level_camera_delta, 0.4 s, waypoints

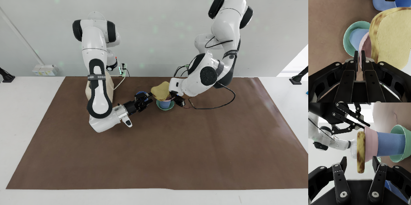R -14 637 498, 83 -1 55, 1 100 1, 57. L 111 653 498, -26 89 37, -50 -45 74, 9. Camera 788, 1 81 59, 100 -1 0

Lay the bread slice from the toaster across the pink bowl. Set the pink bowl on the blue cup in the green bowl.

R468483473500498500508 L505481492500500499499
